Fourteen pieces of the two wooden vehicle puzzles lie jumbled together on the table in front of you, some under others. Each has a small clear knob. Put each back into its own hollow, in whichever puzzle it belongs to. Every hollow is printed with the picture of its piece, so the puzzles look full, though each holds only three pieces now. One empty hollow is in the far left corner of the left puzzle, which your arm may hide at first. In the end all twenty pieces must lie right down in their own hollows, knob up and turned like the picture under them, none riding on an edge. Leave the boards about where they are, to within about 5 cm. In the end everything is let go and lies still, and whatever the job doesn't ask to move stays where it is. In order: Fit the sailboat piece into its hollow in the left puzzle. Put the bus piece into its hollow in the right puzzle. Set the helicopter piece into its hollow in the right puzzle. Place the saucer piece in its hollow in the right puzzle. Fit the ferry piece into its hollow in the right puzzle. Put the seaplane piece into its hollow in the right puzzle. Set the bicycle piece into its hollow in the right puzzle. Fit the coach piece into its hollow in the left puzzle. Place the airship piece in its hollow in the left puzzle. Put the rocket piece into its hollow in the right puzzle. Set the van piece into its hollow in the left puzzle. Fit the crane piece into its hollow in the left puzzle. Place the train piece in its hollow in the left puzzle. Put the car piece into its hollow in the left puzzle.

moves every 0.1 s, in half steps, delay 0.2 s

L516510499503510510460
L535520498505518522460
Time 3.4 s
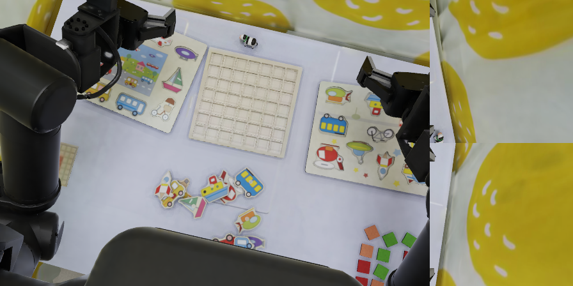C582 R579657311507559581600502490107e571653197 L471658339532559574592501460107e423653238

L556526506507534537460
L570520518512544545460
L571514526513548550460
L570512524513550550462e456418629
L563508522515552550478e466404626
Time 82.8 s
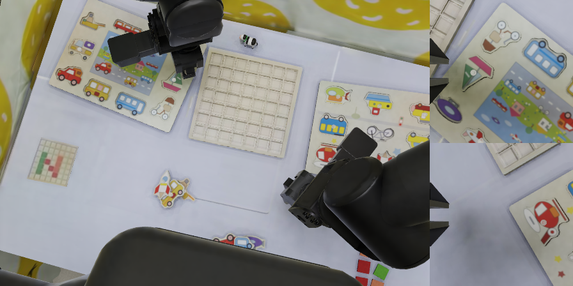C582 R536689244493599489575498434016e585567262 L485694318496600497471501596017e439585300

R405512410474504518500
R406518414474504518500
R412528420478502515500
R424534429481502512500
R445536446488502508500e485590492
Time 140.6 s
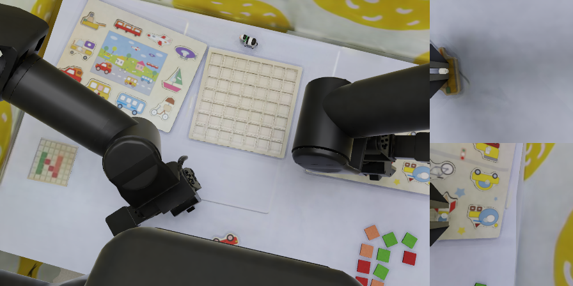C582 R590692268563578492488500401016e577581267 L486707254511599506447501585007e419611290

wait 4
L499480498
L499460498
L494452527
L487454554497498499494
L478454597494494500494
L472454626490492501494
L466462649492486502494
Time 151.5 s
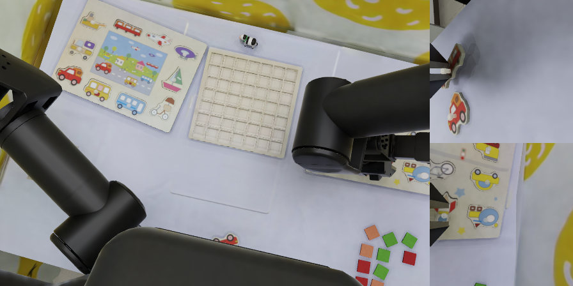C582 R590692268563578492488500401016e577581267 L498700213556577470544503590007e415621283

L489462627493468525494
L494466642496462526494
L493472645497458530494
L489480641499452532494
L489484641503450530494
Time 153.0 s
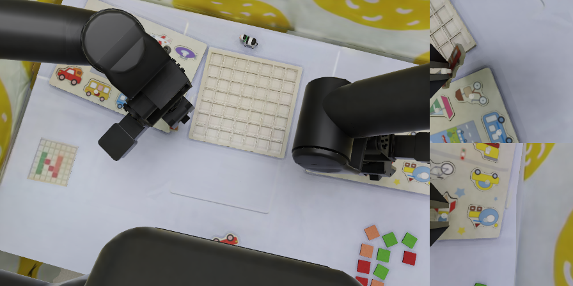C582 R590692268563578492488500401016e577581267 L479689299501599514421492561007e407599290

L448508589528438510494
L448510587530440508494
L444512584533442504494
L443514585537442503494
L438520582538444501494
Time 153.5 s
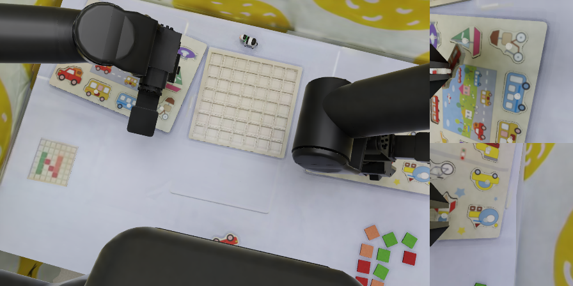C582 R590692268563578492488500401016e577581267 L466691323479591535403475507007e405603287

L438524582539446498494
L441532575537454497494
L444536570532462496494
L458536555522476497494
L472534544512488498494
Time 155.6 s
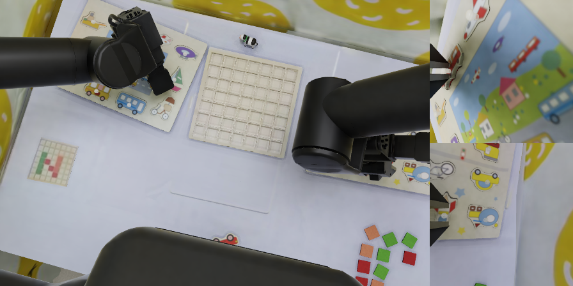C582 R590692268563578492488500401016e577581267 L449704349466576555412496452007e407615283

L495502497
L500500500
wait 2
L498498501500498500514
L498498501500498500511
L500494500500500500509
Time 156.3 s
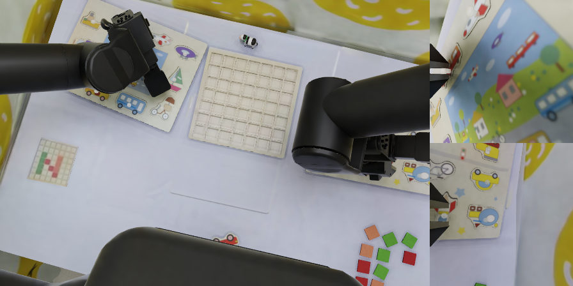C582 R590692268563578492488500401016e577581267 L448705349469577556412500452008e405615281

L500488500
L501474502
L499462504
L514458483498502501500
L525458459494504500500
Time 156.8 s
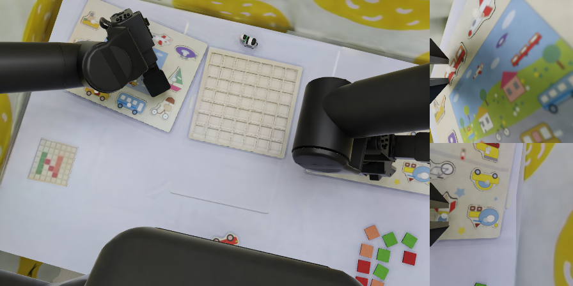C582 R590692268563578492488500401016e577581267 L448701348469577556413499452017e403613281

L547460423482510502500
L557460399470512505500
L566466388465516502500
L566472389463518501500
L568480389460520500500
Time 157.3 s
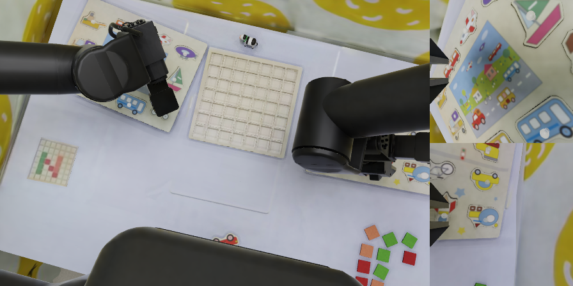C582 R590692268563578492488500401016e577581267 L458692327469586541410487459017e402610282

L569482391462522499500
L568486387460522498500
L568490387459522496500
L566494389461522495500
L564498384458522494500
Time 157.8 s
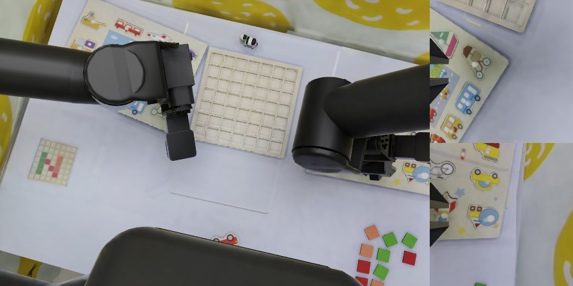C582 R590692268563578492488500401016e577581267 L475689297475596512404477483017e408610285

L564502382458522492500e550510520
L564506384460522492500e556510518
L562510389464522490500
L561514387463520488500
L560520383461520489500
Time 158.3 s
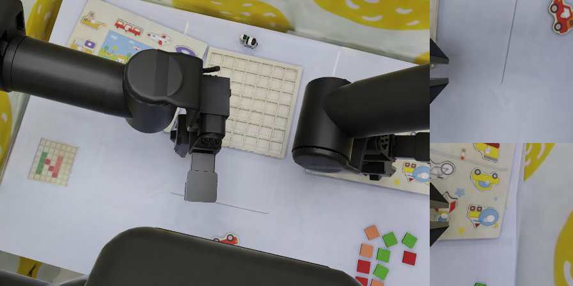C582 R590692268563578492488500401016e577581267 L491689267481596480402483510017e420615288

L562524382463520488500
L555530395469514489500
L550534403474512491500
L534536427484508497500e547532483
L523534447491504499500
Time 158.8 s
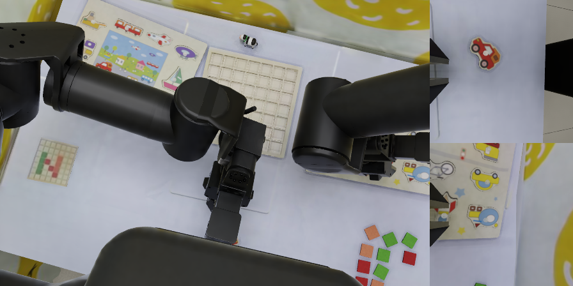C582 R590692268563578492488500401016e577581267 L506695240486588455404499528017e433625286

L509520476
L501508491
hold
hold
L492510473
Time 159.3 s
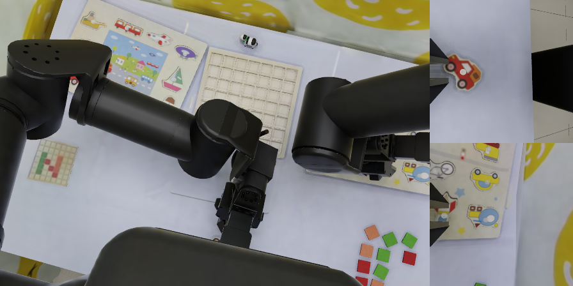C582 R590692268563578492488500401016e577581267 L509699233486587452404500529017e438630283

L483518447
L480522441500502500500
L484524457
L492520480
L497516490
L500512500
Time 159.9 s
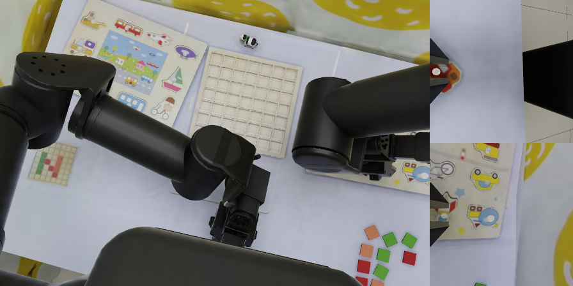C582 R590692268563578492488500401016e577581267 L506704223486587453404500530017e438632280

L500508500
L500504500500500500483
L498502501500500500483
L497500499500500500491
L497500499500500500495
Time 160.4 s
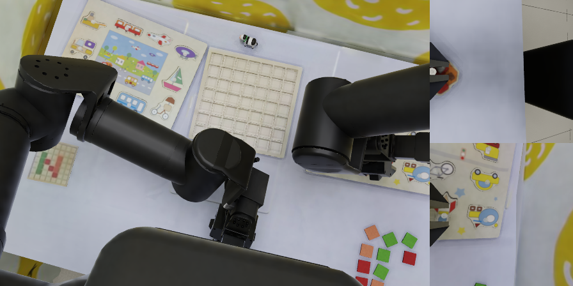C582 R590692268563578492488500401016e577581267 L506706223486587453404500529007e438633280

L497500499500500500495
L498500501500500500495
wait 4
L500480500
L500460500
L492448521499504498495
L484448543499506498495
L465454582498518501495
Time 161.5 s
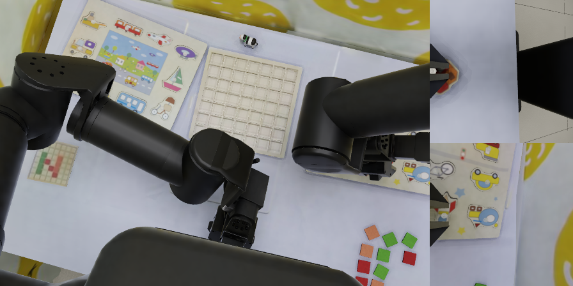C582 R590692268563578492488500401016e577581267 L504700223485586452405501531007e436630282

L449458606496528501495
L441478627502532499495
L433492623502536499495
L427508615504536499494
L421522608506536500495
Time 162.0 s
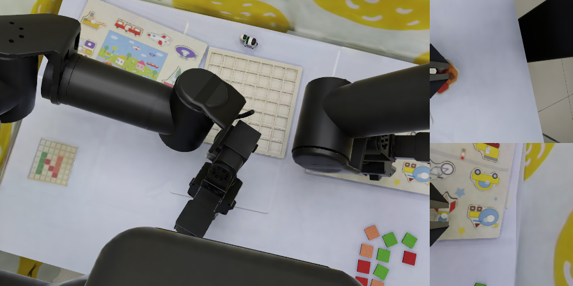C582 R590692268563578492488500401016e577581267 L492692244474585454414502552007e431621288

L424536593506532500495
L433546580504528501495e507488508
L452548555503516501495e511500503
L472544538503508501495
L488530516
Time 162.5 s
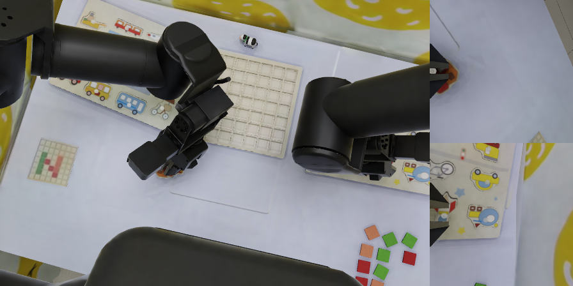C582 R590692268563578492488500401016e577581267 L473701267463587467434501575007e430616291

L499520503
L504510501
L504508501
L503504501
hold
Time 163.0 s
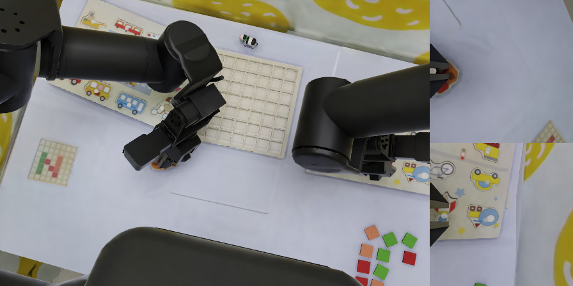C582 R590692268563578492488500401016e577581267 L471706269462587467435500576007e432618290

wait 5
L502500499500500500514
L502498499500500500511
L502494499500500500509
L501488502
L501476502
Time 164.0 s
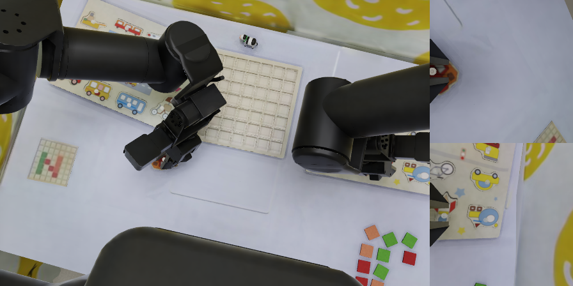C582 R590692268563578492488500401016e577581267 L472706269463587467435501576016e432618290

L499466504
L499476503
L497492503
L496500501
hold
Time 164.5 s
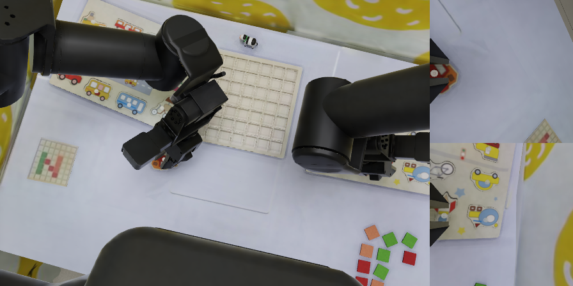C582 R590692268563578492488500401016e577581267 L472701269463587467435501576017e430615291

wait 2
L501498504504502499500e501494502
L510496505511512495500e505486509
L523492507520524490500e513474515
L536488508528534481500e519460521
L546482507532542473500e522448525
L553474502532548467500e524440524
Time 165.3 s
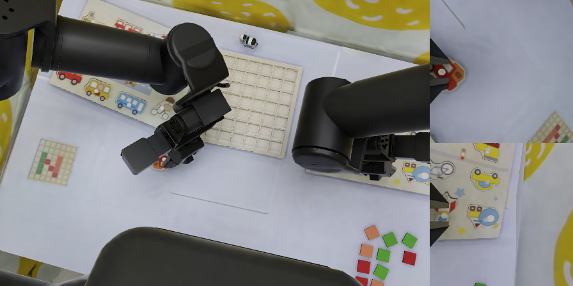C582 R590692268563578492488500401016e577581267 L476700271466593484446494584017e432610294

L561466494529554464500e526436523
L561458479524556461500e527432521
L556454464519554461500e524432518
L543452451512550465500e521436512
L532456446506544471500e517444507
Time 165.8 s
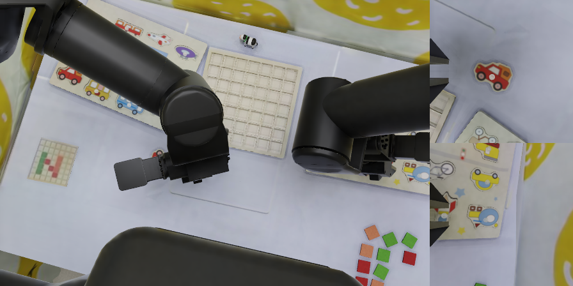C582 R590692268563578492488500401016e577581267 L491692268500599517484484597017e437596299

L521464452502536479500e512456505
L509478468500522487500e507472502
L502490487501508496500e503488501
L499498496
hold
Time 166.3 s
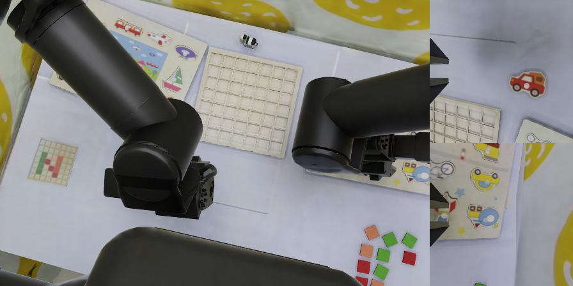C582 R590692268563578492488500401016e577581267 L496685259521596516505482598017e440587300

hold
hold
L490512509496494499500e481498500
L463540535490476495500e440494496
L428566566484456490500e393490487
L405572571481448487500e371488475
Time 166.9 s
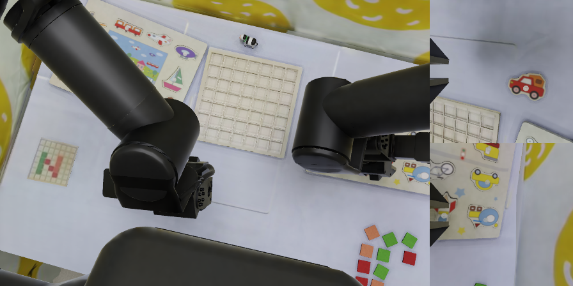C582 R590692268563578492488500401016e577581267 L494688261523596514499486599017e434586299

L405560559483454484500e379490468
L430538532488472489500e418494473
L465518515495488497500e464498486
L492504507
L499500504
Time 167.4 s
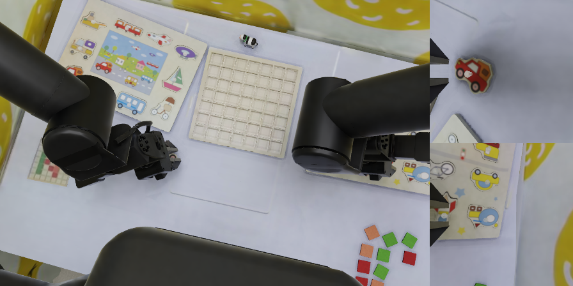C582 R590692268563578492488500401016e577581267 L477700271529595509469500595017e413585295

L499500504
L499500504
L499500504
L501500504
L501500504
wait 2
L489516499
L477534494
L478534490
L489524493
L499514496
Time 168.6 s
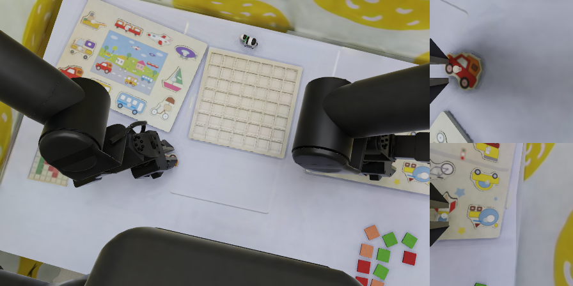C582 R590692268563578492488500401016e577581267 L475705271529595510469500595017e412587294

L499510496
L499504498500500500484
L499502498500500500484
L499502498500500500491
L499502498500500500495
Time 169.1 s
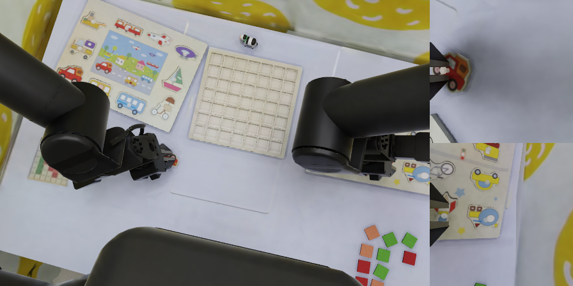C582 R590692268563578492488500401016e577581267 L475707271529595510468500595008e412589294

L499500498498500501494
L499500498498500501494
hold
hold
hold
hold
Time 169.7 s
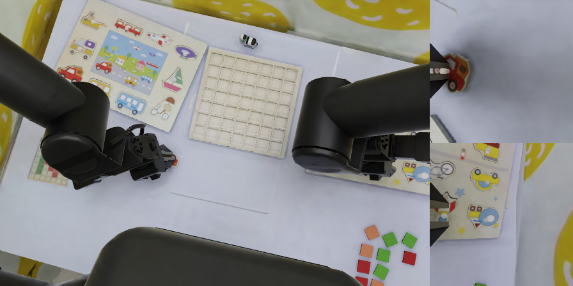C582 R590692268563578492488500401016e577581267 L475707271529595509468501595007e411587294

L500480500
L500460500
L490444507495498504494
L478438515490496507494
L461434529474488523494
L446434534459480538494
L451444553463474543494
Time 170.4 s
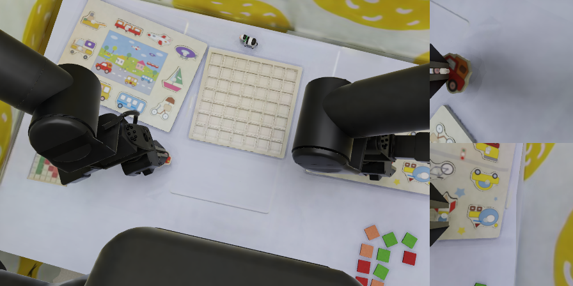C582 R590692268563578492488500401016e577581267 L468695270519598496463511592007e412577293

L451458551466468546494
L448472548473460548494
L446480548478454551494
L442488543486450550494
L444494542493448550494
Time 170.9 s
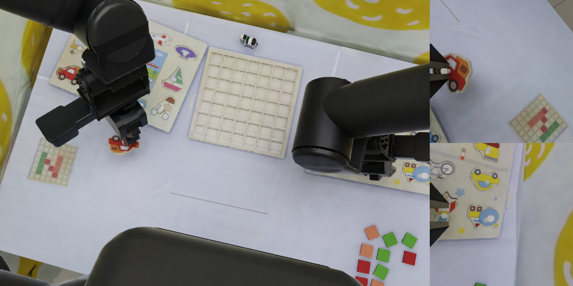C582 R590692268563578492488500401016e577581267 L455683280485592464430516569007e426565297

L443498539501446550494
L443502541508446552494
L443504539513444550494e496512501
L445506538519444547494e471508501
L453508531523442539494
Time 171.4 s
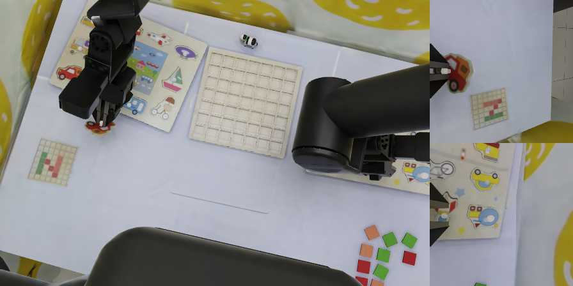C582 R590692268563578492488500401016e577581267 L443682290467582454406477527007e438565298

L456508533527444540494
L456506533529444539494e466484492
L457506530530446537494e451488492
L468510525532442528494
L471510528535444527494
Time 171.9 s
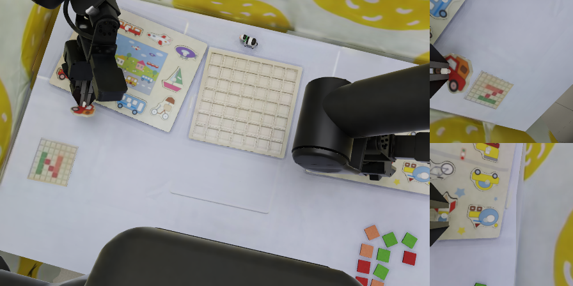C582 R590692268563578492488500401016e577581267 L432684299463581455421447469007e432564298

L463514530535442527494
L465514530535442525494e451508492
L467518529536442522494e434518489
L479524525538440515494
L479530525538440513494
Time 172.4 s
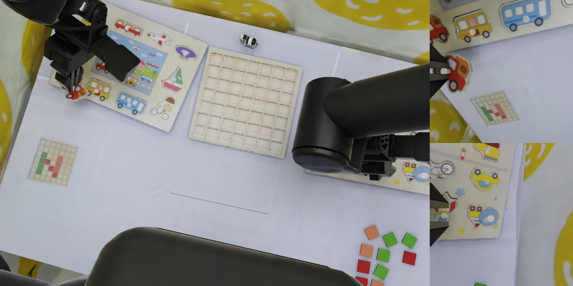C582 R590692268563578492488500401016e577581267 L424688308465587465465453419007e424564296

L473532527535440512494e450544493
L471540528532444509494e445556490
L476548524528448504495
L481550519520466502495
L481548514511480501495
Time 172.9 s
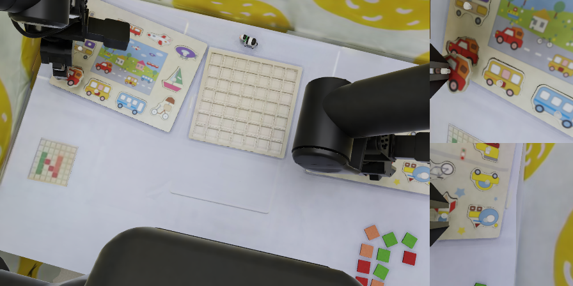C582 R590692268563578492488500401016e577581267 L417697316472593478515482403007e414572294

L490530503502492499494
L495512497
hold
hold
hold
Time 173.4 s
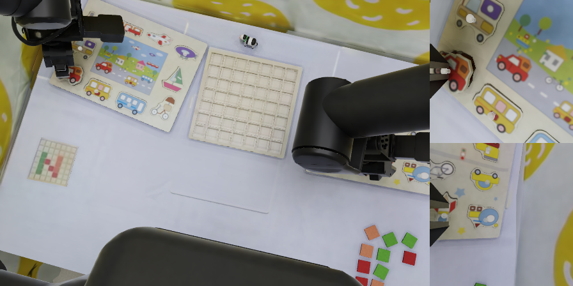C582 R590692268563578492488500401016e577581267 L415703318473594480523486404007e412579294

L497504499
L494506500500502500494
L496508499
L496508499
L496506501501500502494
L497504505503500501494
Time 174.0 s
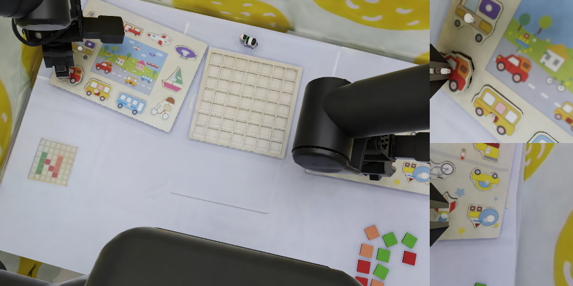C582 R590692268563578492488500401016e577581267 L415704318473594480522486404007e412579294

L499502503509500503495
L500504500516500503495
L502504493515500502495
L502502493515500502495
L502502493509500501495
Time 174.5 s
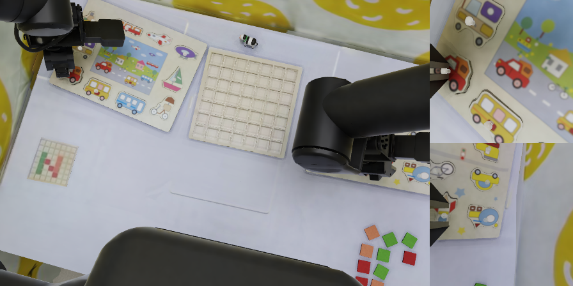C582 R590692268563578492488500401016e577581267 L414705319471595489523496403007e411580294

L502500493
L503500495
L501500496
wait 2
L501500497500500500514
L501498497500500500511
L501494497500500500509
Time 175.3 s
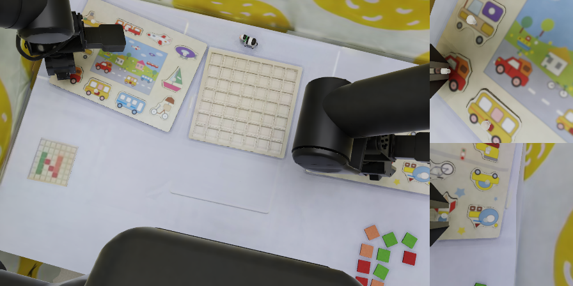C582 R590692268563578492488500401016e577581267 L414705319470595493523500403008e409580293

L500488500
L499474503
L498464501
L507456496
L518452490
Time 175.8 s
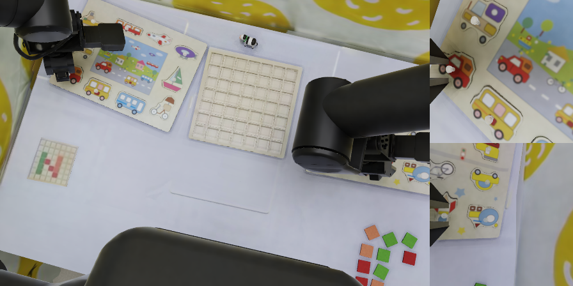C582 R590692268563578492488500401016e577581267 L415701318470595493523500403017e408577292

L527460487
L529468487
L519482492
L508492500
hold
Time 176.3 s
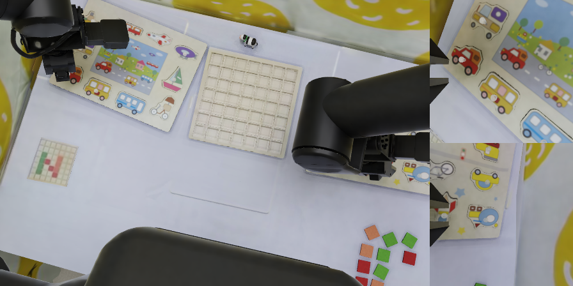C582 R590692268563578492488500401016e577581267 L420693315470595493523500403017e407572291

hold
hold
hold
hold
hold
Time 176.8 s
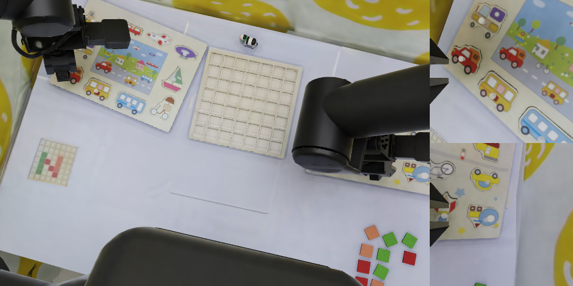C582 R590692268563578492488500401016e577581267 L420693315470595493523500403017e407572291

hold
hold
hold
hold
hold
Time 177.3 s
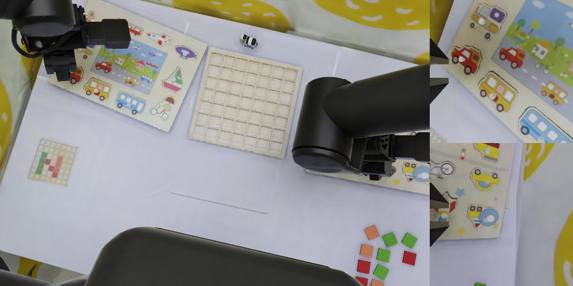C582 R590692268563578492488500401016e577581267 L420693315470595493523500403017e407571291

hold
hold
hold
hold
hold
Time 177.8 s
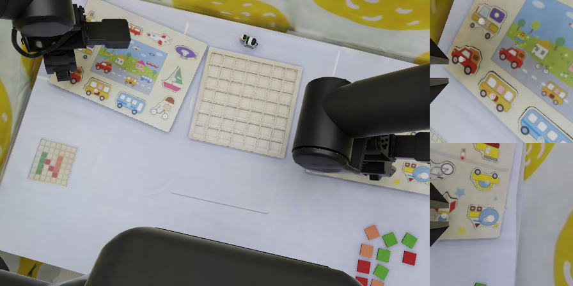C582 R590692268563578492488500401016e577581267 L420693315470595493523500403017e407571291

done
